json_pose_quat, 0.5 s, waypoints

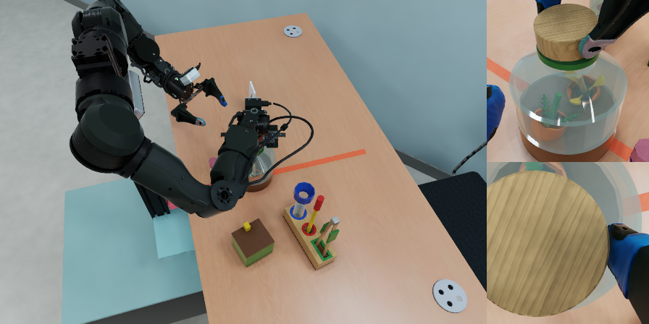R 308 6 164, 13 41 -90, 96 -28 1, 62. L 219 103 207, 60 -78 -20, -79 -61 0, 84. Camera 122 -561 922, 15 55 -82, 96 -27 0
{"right": {"position": [0.308, 0.006, 0.164], "rotation": [0.128, -0.778, -0.588, -0.178], "gripper": 0.062}, "left": {"position": [0.219, 0.103, 0.207], "rotation": [0.280, 0.693, -0.344, 0.568], "gripper": 0.084}}

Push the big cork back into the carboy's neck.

{"right": {"position": [0.307, 0.004, 0.158], "rotation": [0.146, -0.774, -0.582, -0.201], "gripper": 0.021}, "left": {"position": [0.219, 0.104, 0.207]}}
